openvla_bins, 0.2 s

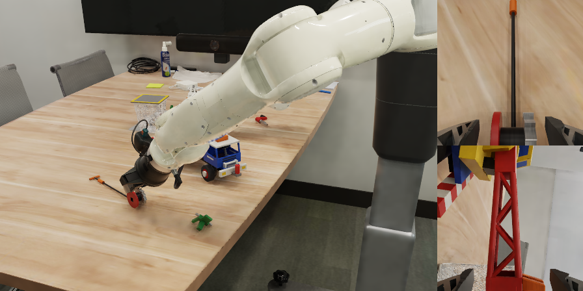R -51 -127 1415, -97 19 -13, -10 -85 -52, 42. L -194 102 1024, -49 47 73, 72 -26 65, 41. Camera 529, -1 -93 -38

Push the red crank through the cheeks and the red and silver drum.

128 128 128 128 128 128 122 126 130 131 128 128 128 115
